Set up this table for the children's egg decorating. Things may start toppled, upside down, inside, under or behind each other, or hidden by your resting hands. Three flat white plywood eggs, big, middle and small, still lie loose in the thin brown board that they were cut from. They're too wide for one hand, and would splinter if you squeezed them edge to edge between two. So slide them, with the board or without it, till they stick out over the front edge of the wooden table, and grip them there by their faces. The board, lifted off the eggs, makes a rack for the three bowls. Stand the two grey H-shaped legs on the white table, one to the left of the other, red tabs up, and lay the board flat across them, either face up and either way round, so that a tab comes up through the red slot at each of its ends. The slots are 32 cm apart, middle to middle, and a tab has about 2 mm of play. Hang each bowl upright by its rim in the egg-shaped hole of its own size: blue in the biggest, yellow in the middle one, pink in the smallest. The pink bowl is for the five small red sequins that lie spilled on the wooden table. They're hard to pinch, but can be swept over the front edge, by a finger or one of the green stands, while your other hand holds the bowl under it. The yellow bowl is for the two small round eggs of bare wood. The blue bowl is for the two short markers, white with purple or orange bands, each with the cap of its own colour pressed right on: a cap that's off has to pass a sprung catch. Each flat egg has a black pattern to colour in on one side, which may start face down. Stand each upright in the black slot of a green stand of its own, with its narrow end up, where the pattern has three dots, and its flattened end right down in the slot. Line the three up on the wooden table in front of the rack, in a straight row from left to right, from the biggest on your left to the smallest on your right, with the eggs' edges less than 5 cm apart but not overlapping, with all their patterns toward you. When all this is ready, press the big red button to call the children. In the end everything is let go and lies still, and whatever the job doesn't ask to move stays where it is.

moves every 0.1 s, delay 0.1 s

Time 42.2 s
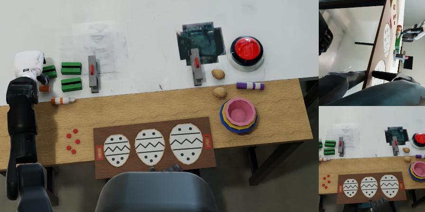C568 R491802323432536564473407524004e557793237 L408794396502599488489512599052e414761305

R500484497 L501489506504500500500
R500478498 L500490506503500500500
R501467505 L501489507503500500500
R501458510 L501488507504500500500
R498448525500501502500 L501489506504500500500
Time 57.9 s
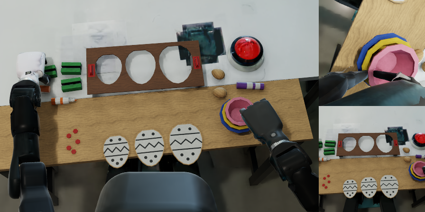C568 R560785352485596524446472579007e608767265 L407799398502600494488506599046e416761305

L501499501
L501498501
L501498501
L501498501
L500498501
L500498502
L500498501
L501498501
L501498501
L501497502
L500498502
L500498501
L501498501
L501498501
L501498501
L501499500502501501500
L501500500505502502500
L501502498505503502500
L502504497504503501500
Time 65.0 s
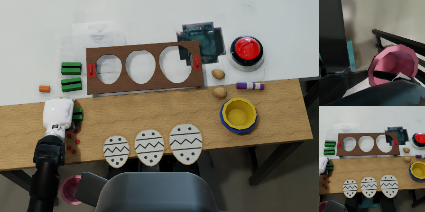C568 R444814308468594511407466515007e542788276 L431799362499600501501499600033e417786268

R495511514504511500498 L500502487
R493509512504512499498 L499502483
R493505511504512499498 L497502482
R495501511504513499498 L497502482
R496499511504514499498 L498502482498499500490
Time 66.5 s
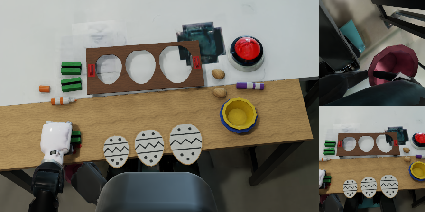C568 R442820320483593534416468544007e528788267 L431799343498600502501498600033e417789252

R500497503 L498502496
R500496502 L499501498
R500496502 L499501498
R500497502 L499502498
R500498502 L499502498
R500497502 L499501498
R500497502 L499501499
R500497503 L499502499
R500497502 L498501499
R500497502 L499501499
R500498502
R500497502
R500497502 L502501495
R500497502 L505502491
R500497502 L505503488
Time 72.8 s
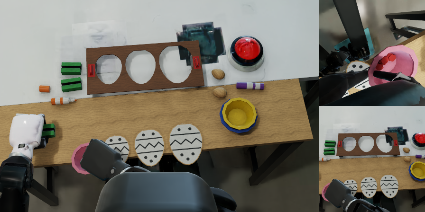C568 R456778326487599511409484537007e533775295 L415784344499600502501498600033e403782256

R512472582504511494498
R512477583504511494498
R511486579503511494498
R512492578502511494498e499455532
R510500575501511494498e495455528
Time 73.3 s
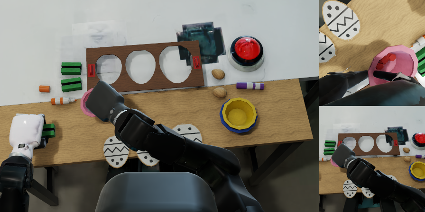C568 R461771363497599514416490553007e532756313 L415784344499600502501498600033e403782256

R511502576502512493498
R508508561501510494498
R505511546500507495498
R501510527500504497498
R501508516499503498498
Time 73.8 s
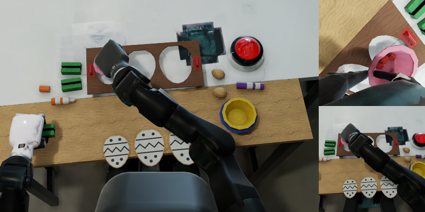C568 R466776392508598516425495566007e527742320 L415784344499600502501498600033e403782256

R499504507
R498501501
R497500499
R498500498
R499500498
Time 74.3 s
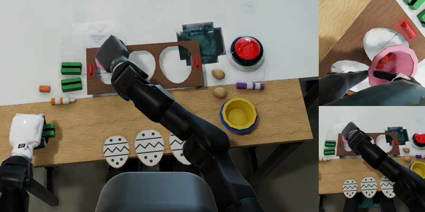C568 R466776394509598516426496567007e524739320 L415784344499600502501498600033e403782256

R499501499
R499502499
R500502499
R499501498
R499501498
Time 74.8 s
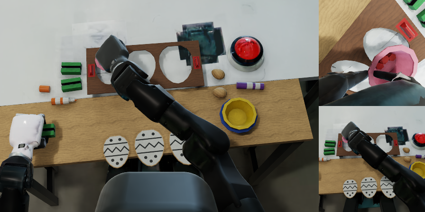C568 R466776394509598516426496567007e524739320 L415784344499600502501498600033e403782256

R500501498
R500502499
R500502499
R500502499
R500502499
R500501498
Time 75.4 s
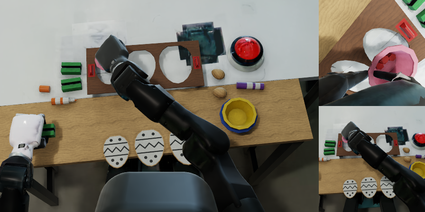C568 R466776394509598516426496567007e524739320 L415784344499600502501498600033e403782256

R499501498
R500502498
R500502499
R500502499
R499509496497501503498
R497516494495503507498
R497521493494504509498
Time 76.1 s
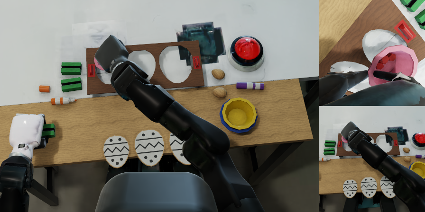C568 R465777393504599514426493567007e524740320 L415784344499600502501498600033e403782256

R497522492494505509498
R499519495496503505498
R500515497498500501498
R500509498
R500505498
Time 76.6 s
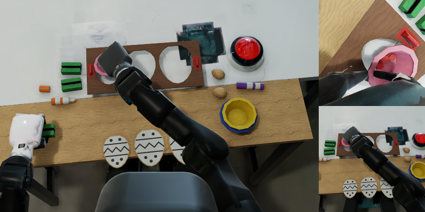C568 R465784392497599510430491571007e524744318 L415784344499600502501498600033e403782256

R499503498500499499520
R499502498500500499520
R499502497499500500511
R499502498
R500502499
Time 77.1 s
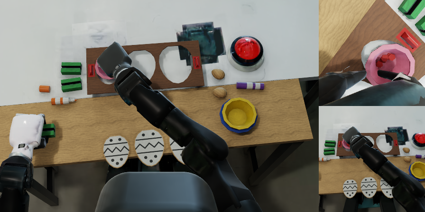C568 R464784392497599510430491571017e523744318 L415784344499600502501498600033e403782256

R500502499
R500503498
R500503498
R500502498
R500502498
R500502499
R501502499
R500503498
R501503499
R501502499
R500502498
R501503498
R501503499
R501502499
R501502499
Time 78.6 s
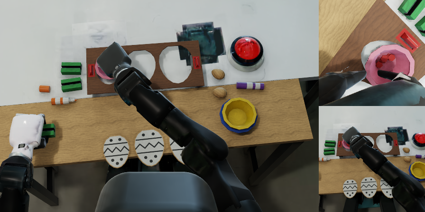C568 R464784392497599510430491571017e524744318 L415784344499600502501498600033e405783257

R501493500 L508501503
R502484501 L517501506
R502476500500500500509 L535502514
R504473500501500501509 L549502521
R518481494501501501506 L564501526
R533489488500502501500 L570501529
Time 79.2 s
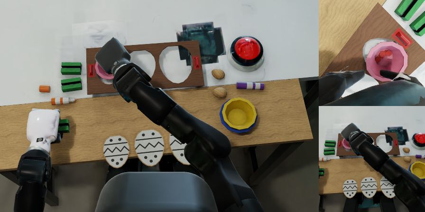C568 R465773390496599511429490570023e530745319 L430786351497600501499499600033e415786264

R554496481500504502500 L571505529501502497490
R570499477501505502500 L568508527501502497490
R577503474501505502500 L554514520e552505512
R579506472501505502500 L542519515e544504504
R579508472501505503500 L524524506
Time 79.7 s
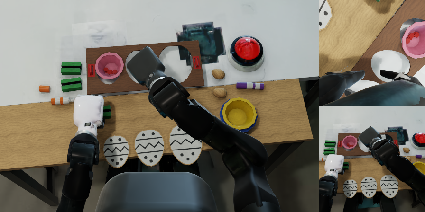C568 R492769378492599514434484573024e555756315 L457792362499600502500498600033e436789273

R580509472501505502500 L511525499
R580511471501505502500 L501519497
R578512471501504502500 L499515497
R579514470500505501500 L500507498e509501496
R580516470500505501500 L500503499e510501497
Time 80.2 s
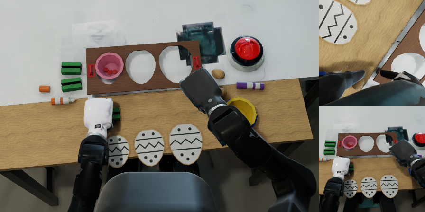C568 R527770364487597519439477576024e586764297 L459799362499600502501498600033e441790271

R578518470501505501500 L501502499
R577521470500506500500
R566525473498505499500
R557525477498504499500
R539520483498503499500e518499461
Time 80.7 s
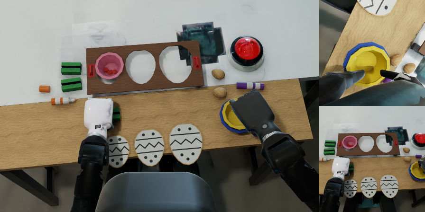C568 R556775353484596525444470578024e607764273 L459799362500600502501498600033e443790271

R527517487497503499500e509501474
R512510493
R505506496
R502504498
R501502499
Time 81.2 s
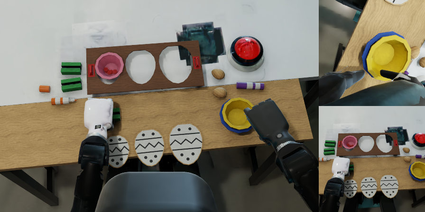C568 R562779350485596523446472580024e611764264 L459799362500600502500498600033e443790271

R501502499
R501502498
R501502498
R501502499
R501503499
R501502499
R501502498
R501502498
R501502499
R499510499 L500500500499500500520
R498517499 L500500500499500500520
R498522499 L500500500499500500514
R498524498 L500498501500500500505
R498521498 L499489502
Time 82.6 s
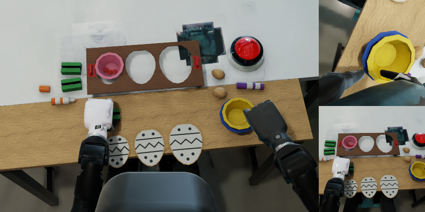C568 R562784351485596524446472580024e610766263 L459800362499600501501499600045e443790271

R499518498 L498481503501500500500
R499511498 L499472505
R500506498 L500468505
R499504499499499499489 L502466518502501500460
R499504501499499499489 L504464531502502500460
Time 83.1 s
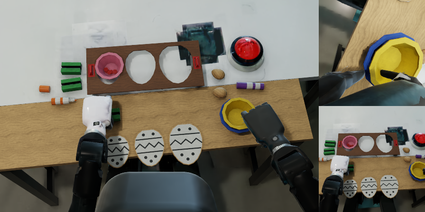C568 R562788351485596523447472580022e608768262 L459791363499600499500501600023e444787278

R498505501500499499481 L508462551502504499479
R498505502500499499487 L510461565503505499500
R498504500 L510465571503504500500
R499504499 L510470570503504500500
R500504499 L509482559502504500500
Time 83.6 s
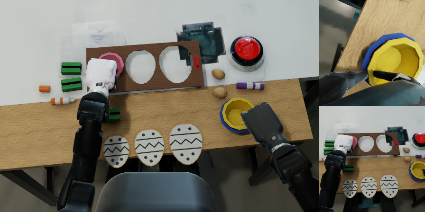C568 R561789351485596524446472580007e608768262 L464781390500600499507501600000e444774299

R500504499 L507489548502503500500
R499504498 L505494532
R500504498 L503498519
R500504498 L502496510
R499504498 L501495505
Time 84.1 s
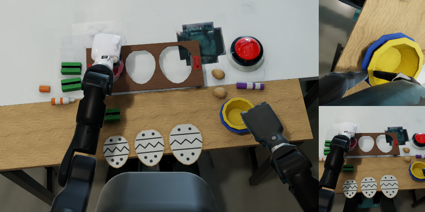C568 R561789351485596524446472579007e608768262 L465781404499600499510501600000e446762311

R500503499 L502494503
R500504498 L501495502
R499504498 L501495502
R500503498 L501495502
R500503498 L501495502
R499504498 L501495502
R500504498 L501495502
R500504498 L500496502
R499504498 L500498501
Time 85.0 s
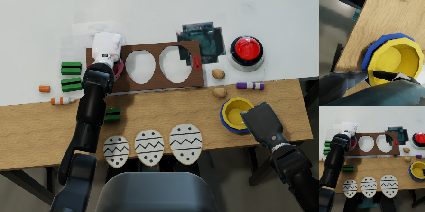C568 R561789351485596524446472579007e608768263 L466780404500600500510500599000e446762311

R499503499
R500503498
R500503498
R500503498
R501495498 L501506499499501500500
R501486498 L502513498
R501474499 L501515498
R502464502 L499513498
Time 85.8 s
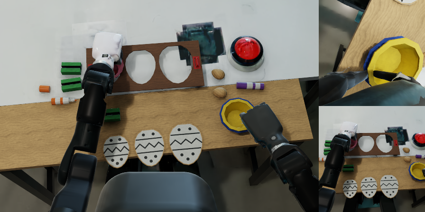C568 R561785350485597521445475580007e608767265 L466782405500600501511499599000e446762311

R493466506 L498512498
R484473509 L497510498
R475477512 L497509498
R469479515 L497509499
R469480516 L498507499
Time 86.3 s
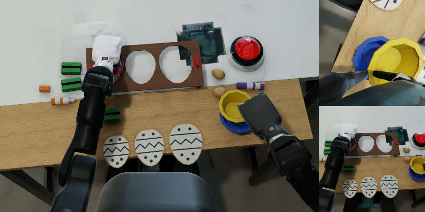C568 R555774353487597521446475580007e607764275 L465785405501600500511499599000e446762311

R469481516 L499504499
R476485512 L499492500
R482488509e482503518 L499482501
R492494505e488504509 L491480497
R496497502 L485481494
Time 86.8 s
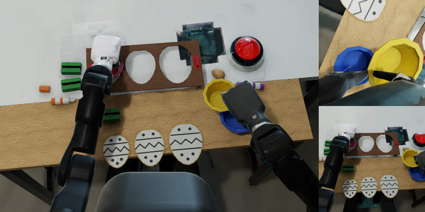C568 R545768358485596522445473579007e599765285 L464781404500600499511501599000e444763310

L466484487
L453487481
L449489481
L454491483
L468494488e471502492
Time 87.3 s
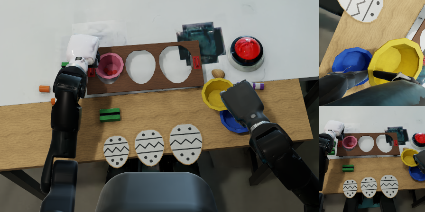C568 R545768358485596522445473579007e598765286 L447773397501600500512500599000e433765308

L479497492e477500494
L488500496
L495502498
L499502498
L500503498
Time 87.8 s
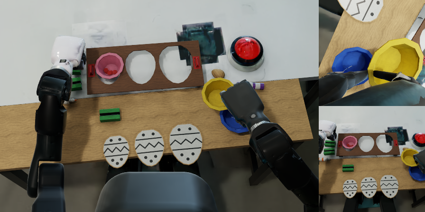C568 R545768358485596523445473579007e598765286 L441771396500600500511500599000e426765306

L500503499
L500503499
L500502499
L501502499
L501502499
L500502499
L500502499
L500502499
L501502499
R496493503 L494506496499501502540
R491486505499499500498 L487509494500502504540
R477470513499497500498 L466517486499505508527
R466458520499496499498 L450523480498506511509
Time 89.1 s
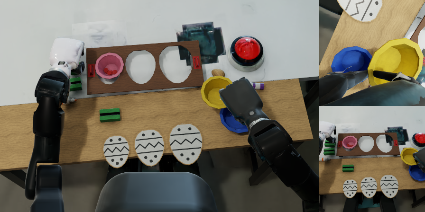C568 R543764360487597520445476580007e594762293 L437774393495600501516500599038e420765303

R450456531500494498498 L437530477498505513505e443496471
R439461537500492498498 L436534476498506514500e441491469
R432477539500491497498e454462550 L441537478497504514500
R431488540500491497498e453465540 L454534482497502510500
R435507537499492496498 L474525489498502506500
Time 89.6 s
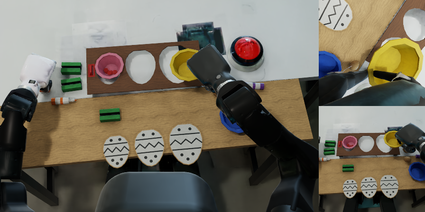C568 R517753378490598516436481574007e577750314 L411787385477597502525504597040e401763293

R437520535498493497498 L486518493499501503500e483491493
R444536528497494497498 L494509497e484488496
R452546523497495497498 L492504497499500503500
R466546515497496498498 L495500499
R476543508497497498498
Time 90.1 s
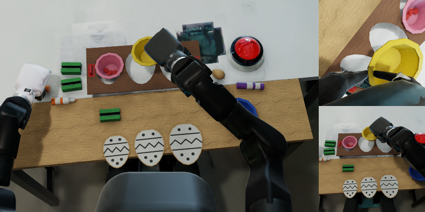C568 R494769393492599513428486568007e557746321 L408792383474597501526506596040e396761290

R485531504 Le492491501
R492522502 Le491489501
R496511501 L497499500
R499505499 L498498501
R500502499
